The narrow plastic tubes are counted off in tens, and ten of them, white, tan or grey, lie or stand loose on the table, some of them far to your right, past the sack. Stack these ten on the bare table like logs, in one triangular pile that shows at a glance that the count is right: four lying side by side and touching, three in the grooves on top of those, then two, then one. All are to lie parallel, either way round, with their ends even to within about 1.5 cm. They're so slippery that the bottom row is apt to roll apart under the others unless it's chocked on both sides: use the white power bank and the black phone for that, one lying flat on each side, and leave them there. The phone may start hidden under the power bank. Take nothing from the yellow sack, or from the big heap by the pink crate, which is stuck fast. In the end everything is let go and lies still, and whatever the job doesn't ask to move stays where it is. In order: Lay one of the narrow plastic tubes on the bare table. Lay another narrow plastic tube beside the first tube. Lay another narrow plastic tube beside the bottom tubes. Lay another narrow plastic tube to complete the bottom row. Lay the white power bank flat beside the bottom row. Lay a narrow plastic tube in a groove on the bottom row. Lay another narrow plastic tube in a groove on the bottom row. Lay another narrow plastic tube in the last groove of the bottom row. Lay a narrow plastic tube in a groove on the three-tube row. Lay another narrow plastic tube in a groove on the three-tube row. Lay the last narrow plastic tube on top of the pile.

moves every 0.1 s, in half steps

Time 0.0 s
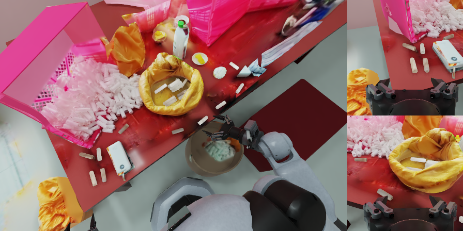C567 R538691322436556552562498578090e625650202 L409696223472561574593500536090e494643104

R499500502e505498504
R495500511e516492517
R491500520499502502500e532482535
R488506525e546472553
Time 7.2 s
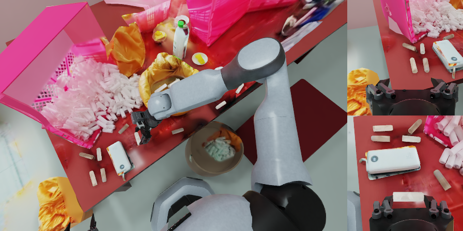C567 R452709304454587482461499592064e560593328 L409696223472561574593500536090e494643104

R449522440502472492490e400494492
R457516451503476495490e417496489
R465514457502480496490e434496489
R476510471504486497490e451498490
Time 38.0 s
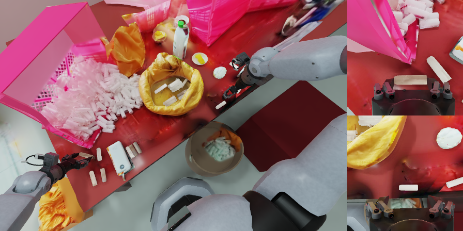C567 R569691360490598516582499557085e598547295 L386726288512587549597500476068e391593191

L509456495
L534426503
L557410505
L564420510
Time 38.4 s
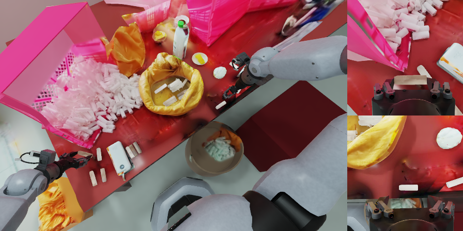C567 R569691360490598516582499557085e598547295 L392712288511587548597500477068e391586186

L551440509
L529470505
L512490503
hold
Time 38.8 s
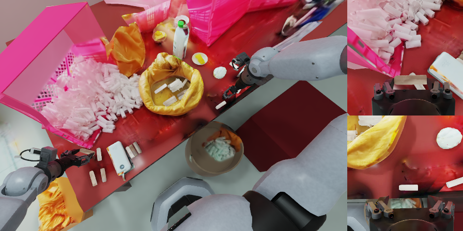C567 R569691360490598516582499557085e598547295 L397706289512587549597500476068e392583184

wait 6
L514500507499506502490e501498512
L554502526496520505490e505492545
L607506546489540508490e513486590
L655512556487556509490e525484625
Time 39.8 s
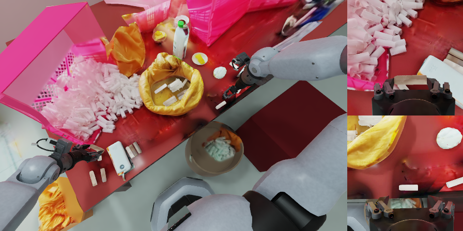C567 R569691360490598516582499557085e598547295 L411707295517590541591502458068e394581196

L682520550486564511490e540488640
L688526533484564510490e551494641
L680526517485558508490e557498627
L645522507490546506490e553502598
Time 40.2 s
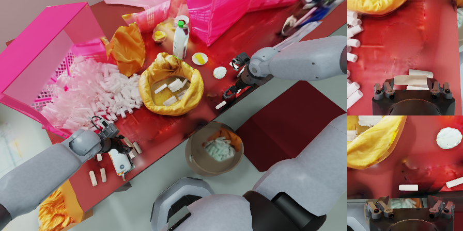C567 R569691360490598516582499557085e598547295 L447712301524594523565502424068e403580221

L591514499494530504490e536504559
L537506497497512501490e514502522
L506500501
hold
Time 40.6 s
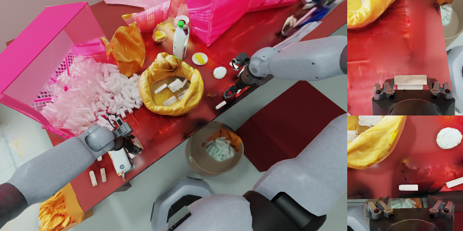C567 R569691360490598516582499557085e598547295 L455713301525595519558501418068e407581228

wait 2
L501508503
L501518503
L503536504
L503548504
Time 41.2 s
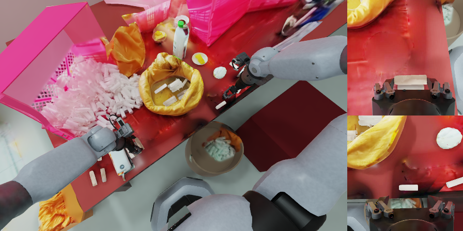C567 R569691360490598516582499557085e598547295 L456718301525595519558501418068e407584229

L502550501
L502546501
L499532502
L497518501
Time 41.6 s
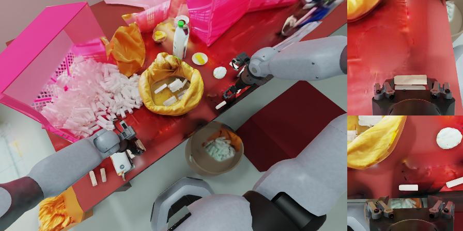C567 R569691360490598516582499557085e598547295 L457726301525595519558501418068e408589232

L496508503500500500514
L499504502500500500510
L500502500500500500506
hold
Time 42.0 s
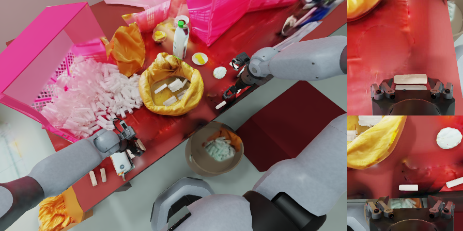C567 R569691360490598516582499557085e598547295 L456726301525595519558501418077e408589232

hold
hold
L500484500
L500466500
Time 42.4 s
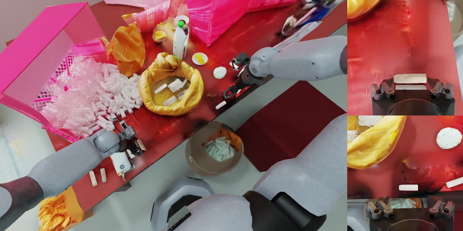C567 R569691360490598516582499557085e598547295 L456725301525595519558501418077e408588232

L499454502500500500512
L501452503500500500512
L502470501500500500509
L502490501
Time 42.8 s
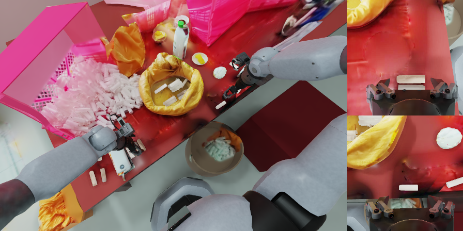C567 R569691360490598516582499557085e598547295 L456718302525595519558501418089e408583230

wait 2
L502498501e499498497
L507494508504494497500e497498496
L516488518509486491500e494498490
L519480525510480487500e492498485
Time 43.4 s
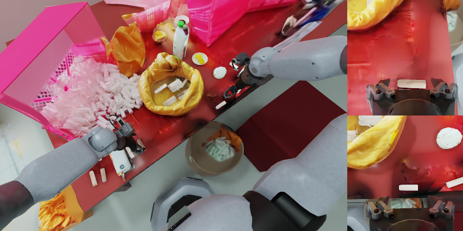C567 R569691360490598516582499557085e598547295 L458716304528593524564501423089e407583229

L517474530513472486500e489496481
L513468537516466485500e488496479
L508466535514460484500e486496478
L495466533513454486500e485496475
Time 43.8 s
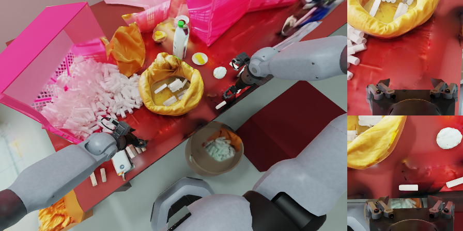C567 R569691360490598516582499557085e598547295 L460711311528587539580501440089e405583225

L481468526510450487500e484498473
L467472513508446488500e485496471
L453476500504442491500e485496471
L447486482499442493500e486498469
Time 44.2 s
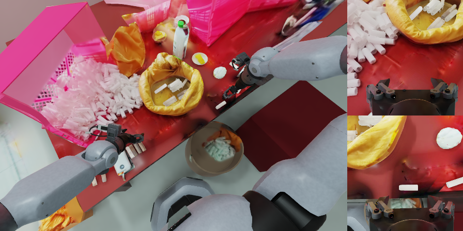C567 R569691360490598516582499557085e598547295 L450706314513583554598496483089e401583219

L442494464494444495500e486498469
L442502446488444497500e487498472
L446506432486448498500e489498473
L455510421483454499500e490500475
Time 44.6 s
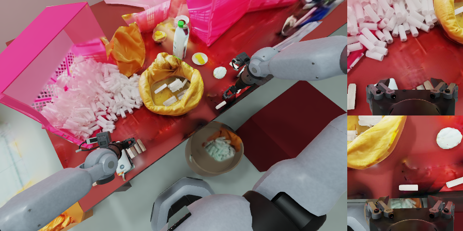C567 R569691360490598516582499557085e598547295 L438707302493588547597495525089e399583213

L461510418480458500500e491500476
L473508421480464500500e492500481
L481504432485472499500e494498484
L489502448488482501500e495498487
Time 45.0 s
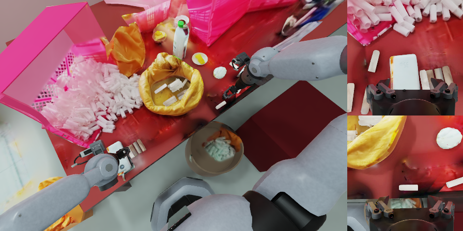C567 R569691360490598516582499557085e598547295 L432709286483593532588500548089e397583209

L495500469493490501500e497500492
L501500489e499500497
hold
hold
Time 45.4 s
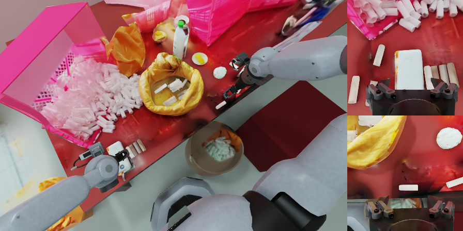C567 R569691360490598516582499557085e598547295 L431709284482594530586501550089e397583209

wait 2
L500506500
L499512502
L496526503
L495536506500498500500e494538508
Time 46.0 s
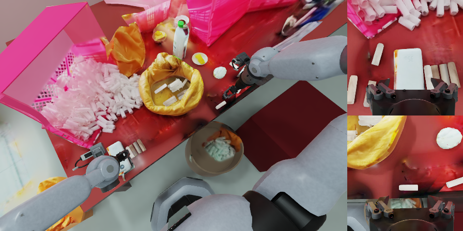C567 R569691360490598516582499557085e598547295 L431712284482594530586501550089e397585210

L493542506e494546508
L495542506
L495530506
L496520505
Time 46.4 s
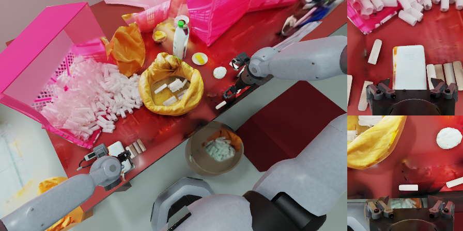C567 R569691360490598516582499557085e598547295 L431719284482594529586500551089e396591211

L496510505500498500469
L496504503500498500469
L499500502500500500478
L499500502500500500487
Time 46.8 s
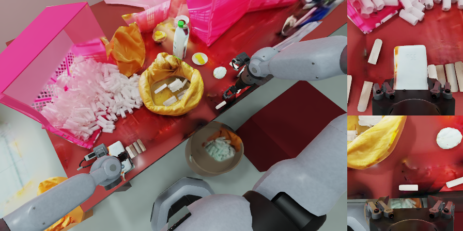C567 R569691360490598516582499557085e598547295 L430720285482594529586500552071e396592212

L499500502500500500487
L499500502500500500487
L501486503
L503474504
L511448514e497488488
L521432521e499486488
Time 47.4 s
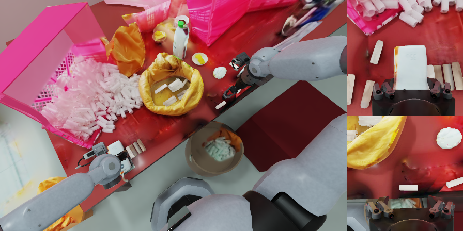C567 R569691360490598516582499557085e598547295 L432714285482594528585501552071e396590211

L526442525
L523460522
L512480512
L506490507e498506499
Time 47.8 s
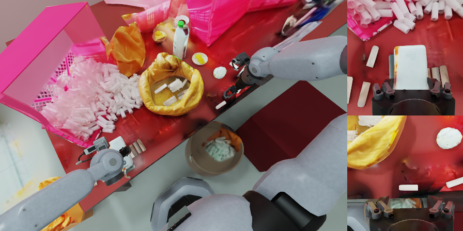C567 R569691360490598516582499557085e598547295 L435708288482594529585500552071e397588211

L500496504e497510496
L501498503
L500496504
L498496504
L498496504
L498496504
L498496504
L500496504
L498498504
L499498502
L510504520501500503490e507512523
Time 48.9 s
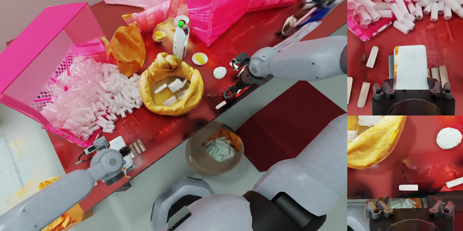C567 R569691360490598516582499557085e598547295 L435708288482594529586500552071e396589210

L543518563503500508490e525550574
L598534606503498508490e552598624
L655544613503492499490e578630639
L674540591500488491490e589632617
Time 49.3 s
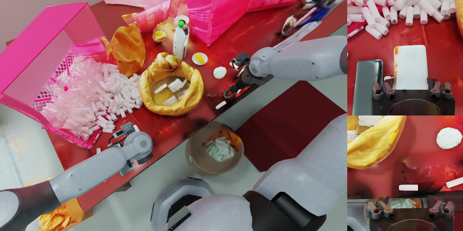C567 R569691360490598516582499557085e598547295 L457714306477593529584504555071e407607232

L634528550498490490490e569594570
L558510523501494494490e531542528
L507502508
L496500505
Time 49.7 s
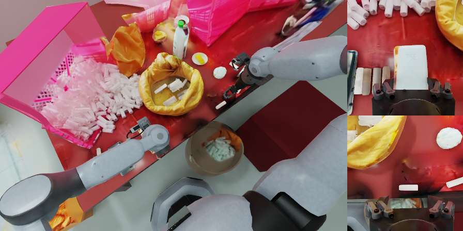C567 R569691360490598516582499557085e598547295 L469717310480594528582501558071e414617240

hold
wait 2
L494506504500496500490
L486510502500494500490
L484522501500494500490e504488506
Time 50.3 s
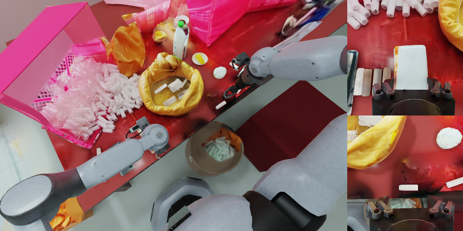C567 R569691360490598516582499557085e598547295 L468718311479594527580500560071e414618240

L484532501500494500490e506490510
L482526496
L486518493
L482510487
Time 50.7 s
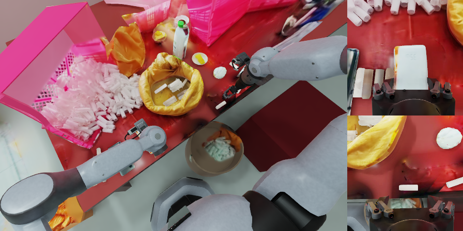C567 R569691360490598516582499557085e598547295 L464723310478594527579500562071e414617240

L478504481
L475500477
L476500480e484480486
L479500483e487480490
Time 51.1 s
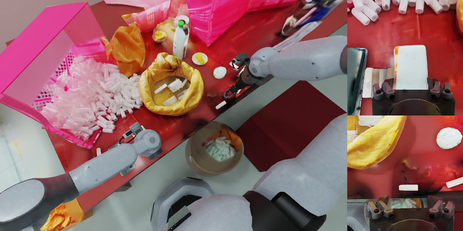C567 R569691360490598516582499557085e598547295 L460723307479594527579500562071e411615237

L483500485
L488500488
L493500492
L495500496500500500514
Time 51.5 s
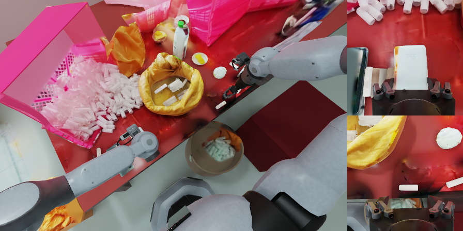C567 R569691360490598516582499557085e598547295 L458723305479594527579500562072e409614235

L497500496500500500509
L499500497499500502507
hold
hold
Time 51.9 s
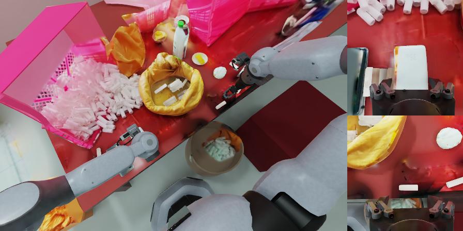C567 R569691360490598516582499557085e598547295 L458723305478594527579501562080e409614235

hold
L499484497
L499466497
L502456501501500498509
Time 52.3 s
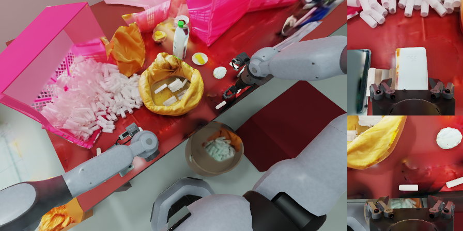C567 R569691360490598516582499557085e598547295 L457720305478594527579501562080e409612235

L503456499501500498509
L501474498500500500507
L503490499
hold
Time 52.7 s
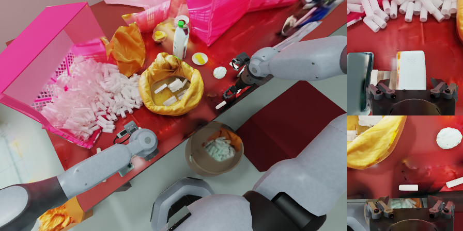C567 R569691360490598516582499557085e598547295 L457714305478594527578501562089e408609234

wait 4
L498500504500502500500e498498499
L492498516506506501500e497494496
L483494536514510504500e495486496
L470490550518516509500e495480496
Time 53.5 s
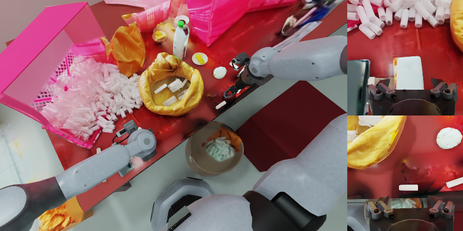C567 R569691360490598516582499557085e598547295 L456713310478591534582498557089e407607234

L466484562522522510500e495472496
L463480569525526512500e494468493
L461474572527530513500e494464490
L464472567525538516500e494458488
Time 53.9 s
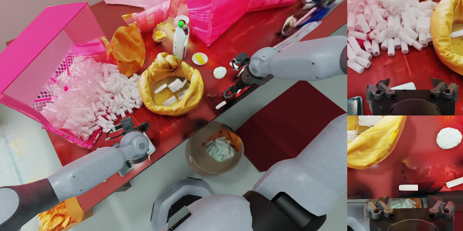C567 R569691360490598516582499557085e598547295 L451708325482581556593496536089e407600232

L468470558523544517500e495454487
L475474544520548518500e494452484
L476480528515552520500e495450482
L480492506507554523500e498450481
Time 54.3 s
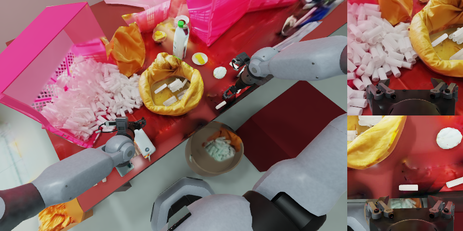C567 R569691360490598516582499557085e598547295 L449703334497571571600506498089e406590229

L475500484500556524500e499448479
L471514458493556525500e498446477
L457524436486554524500e499448475
L448536413479552526500e501450474
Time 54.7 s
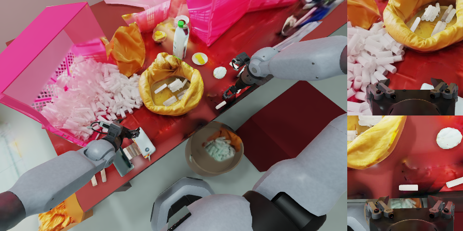C567 R569691360490598516582499557085e598547295 L445706324514576563587520456089e406580225

L428540395474548527500e502452472
L418540379467544527500e502454472
L405536369466538526500e504456473
L396528365464532525500e504458473
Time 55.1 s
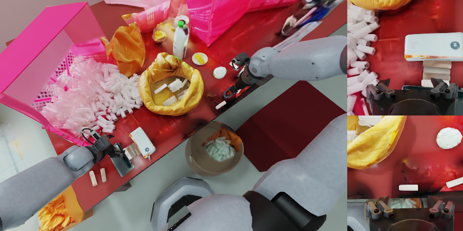C567 R569691360490598516582499557085e598547295 L429714298516591538564520425089e406571220

L392520363462526524500e504464473
L394508373466520521500e505468476
L402500381468516520500e504472478
L411496394472512518500e503476479
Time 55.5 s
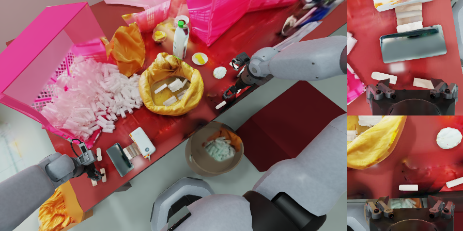C567 R569691360490598516582499557085e598547295 L410716272505599512549508413089e407565215

L430492414476508513500e502482486
L447492435482506509500e502488490
L466494464490502506500e501492494
L484498486e500498496
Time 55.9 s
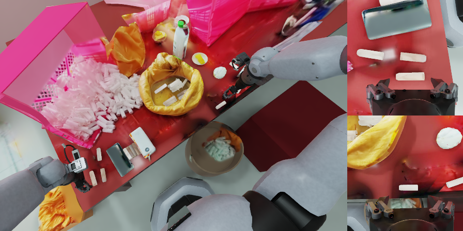C567 R569691360490598516582499557085e598547295 L401715261500600502545501411089e408562213

L495500497
hold
hold
L496500498
L496500498
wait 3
L498506499
L498512499
L499528497
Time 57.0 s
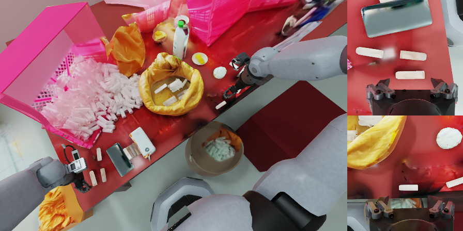C567 R569691360490598516582499557085e598547295 L400717260499600501546501411089e407564214

L501540498
L502546496
L503544499
L502532501
